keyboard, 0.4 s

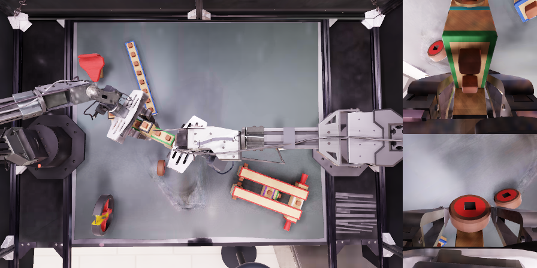R -58 750 -5, -22 97 -10, -43 -18 -89, 51. L -139 744 36, 50 76 -42, 43 20 88, 31. Camera 846, 1 100 4, 100 -1 0

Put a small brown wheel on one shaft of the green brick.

R> d5 r3 s7 x41 L> d1 r1 s1 k1 q1 x31
